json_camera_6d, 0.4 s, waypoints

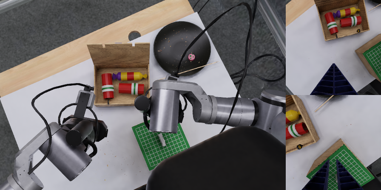R 64 62 1014, 5 6 100, 95 31 -7, 18. L -150 80 954, 10 -18 98, 98 19 -7, 0. Camera 1129, 0 -17 -99
{"right": {"position": [0.064, 0.062, 1.014], "rotation": [0.318, -0.947, 0.040, 0.947, 0.315, -0.071], "gripper": 0.018}, "left": {"position": [-0.150, 0.080, 0.954], "rotation": [0.171, -0.966, -0.196, 0.980, 0.187, -0.066], "gripper": 0.000}}

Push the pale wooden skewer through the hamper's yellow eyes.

{"right": {"position": [0.067, -0.020, 1.055], "rotation": [0.734, -0.678, -0.039, 0.667, 0.731, -0.140], "gripper": 0.018}, "left": {"position": [-0.134, -0.046, 0.939], "rotation": [0.265, -0.932, -0.248, 0.954, 0.292, -0.076], "gripper": 0.000}}
